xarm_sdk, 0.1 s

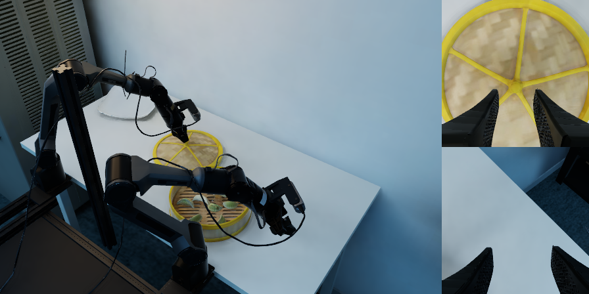R 186 -459 164, 48 -42 -77, -66 -75 1, 57. L 378 53 92, 31 -20 -93, -55 -84 -1, 35. Camera -473 -721 978, 63 45 -63, 58 -81 0
right.set_servo_cartesian([186.3, -458.8, 163.8, 179.5, -39.9, -40.7])
right.set_gripper_position(486)
left.set_servo_cartesian([378.4, 52.5, 92.1, -179.7, -21.4, -33.5])
left.set_gripper_position(299)

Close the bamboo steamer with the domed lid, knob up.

right.set_gripper_position(487)
left.set_servo_cartesian([382.4, 48.5, 82.9, -179.4, -21.8, -33.5])
left.set_gripper_position(294)
